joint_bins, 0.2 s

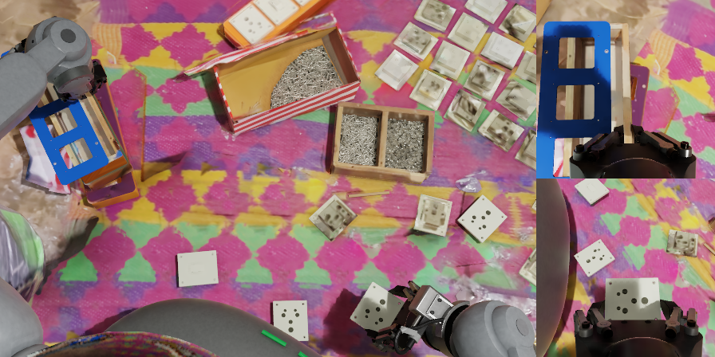R joints -42 48 -20 99 -14 -32 -59, 331 -93 154, 0 40 -91, 100 0 0, 75. L joints 56 -35 -12 -72 -122 23 -58, 382 583 127, 11 21 -97, 89 -46 0, 10. Camera 118 -9 1304, 25 17 -95, 55 -83 0

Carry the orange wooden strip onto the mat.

128 128 128 128 128 128 128 131 131 133 124 121 122 128 123 0
